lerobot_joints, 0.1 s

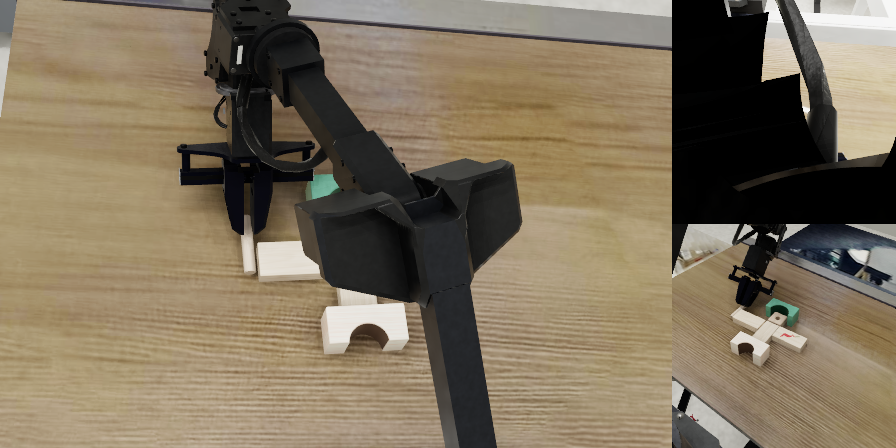R joints 18 53 -26 11 107 -168, 320 132 20, -71 -5 -70, -7 100 0, 8. Camera 0 185 710, 41 -16 -90, -4 -99 15
{"j1.pos": 17.8, "j2.pos": 53.1, "j3.pos": -26.3, "j4.pos": 10.7, "j5.pos": 107.3, "j6.pos": -167.7, "grip.pos": 14}

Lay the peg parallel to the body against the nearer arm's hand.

{"j1.pos": 17.8, "j2.pos": 53.4, "j3.pos": -26.7, "j4.pos": 10.7, "j5.pos": 107.5, "j6.pos": -167.7, "grip.pos": 45}
